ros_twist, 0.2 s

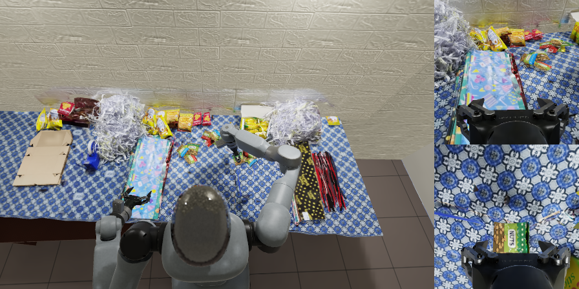R 528 -193 51, 0 -23 -97, 97 23 -5, 96. L 292 348 178, 77 -20 -60, -25 -97 1, 102. Camera -90 -27 1339, 48 -3 -88, -4 -100 1

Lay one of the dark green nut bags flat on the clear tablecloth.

right_twist: {linear: {x: 0.000, y: -0.023, z: -0.100}, angular: {x: 0.17, y: 0.05, z: -0.02}}
right_gripper: {position: 0.091}
left_twist: {linear: {x: 0.000, y: 0.000, z: 0.000}, angular: {x: 0.00, y: 0.00, z: 0.00}}
left_gripper: {position: 0.102}
